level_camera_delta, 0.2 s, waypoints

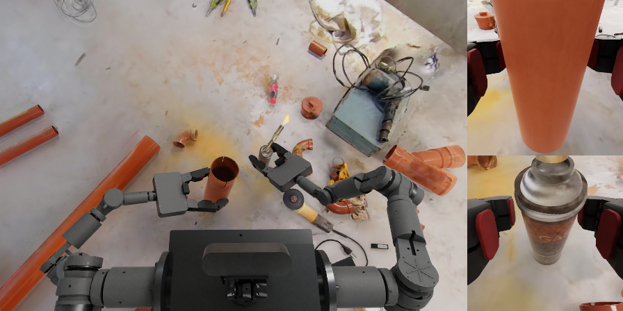R 130 1390 593, -47 57 67, 82 -1 58, 106. L -69 1270 372, 90 38 21, 25 -3 -97, 101. Camera 1502, -1 92 38, 100 1 0

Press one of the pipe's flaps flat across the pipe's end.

R504495494500500500499 L545500467506510484465
